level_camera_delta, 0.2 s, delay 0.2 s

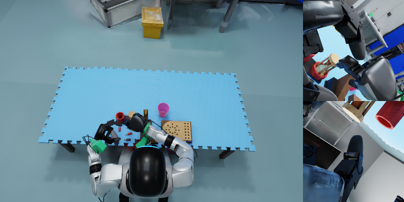R -74 979 457, -11 70 70, -98 -19 5, 59, tips 2 51 128, -1 120 121, -42 46 51. L -144 904 366, 97 22 5, -9 57 -82, 58, tips -9 -53 130, -10 -120 126, -46 -48 60. Camera 1105, 2 85 52, 100 -2 0

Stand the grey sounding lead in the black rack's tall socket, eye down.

R527445482504495535506t500501500i500499500 L494523508509505529498i500501500
